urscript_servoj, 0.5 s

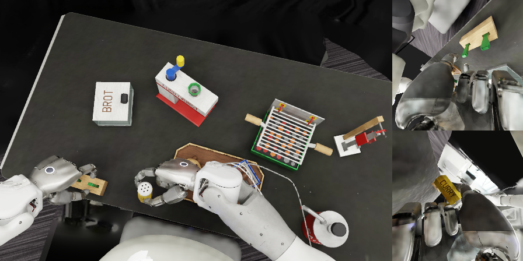R joints 45 -21 12 87 -93 23 7, 263 181 111, -65 53 -54, -69 -72 13, 32, tips -43 -81 200, -40 -123 201, -17 -80 100, 3 -81 93, 21 -87 83. L joints 79 -108 -37 125 -110 -10 -4, 239 334 103, 1 -26 -97, 100 3 0, 29, tips -36 83 198, -34 121 198, -12 80 100, 7 81 93, 26 87 83. Camera 251 30 972, 25 9 -96, 33 -95 0
servoj([0.7790, -0.3659, 0.2166, 1.5161, -1.6222, 0.4029, 0.1171]) # right
rq_move(168) # right
set_thumb([-0.043, -0.081, 0.200]) # right
set_index([-0.040, -0.123, 0.201]) # right
set_middle([-0.017, -0.080, 0.100]) # right
set_ring([0.003, -0.081, 0.093]) # right
set_little([0.021, -0.087, 0.083]) # right
servoj([1.3748, -1.8857, -0.6405, 2.1841, -1.9126, -0.1659, -0.0665]) # left
rq_move(176) # left
set_thumb([-0.036, 0.083, 0.198]) # left
set_index([-0.034, 0.121, 0.198]) # left
set_middle([-0.012, 0.080, 0.100]) # left
set_ring([0.007, 0.081, 0.093]) # left
set_little([0.026, 0.087, 0.083]) # left

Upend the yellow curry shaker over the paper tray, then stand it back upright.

servoj([0.6854, -0.4499, 0.3018, 1.5339, -1.2609, 0.4229, 0.0212]) # right
rq_move(255) # right
rq_move(169) # left
set_thumb([-0.035, 0.084, 0.198]) # left
set_ring([0.008, 0.081, 0.094]) # left
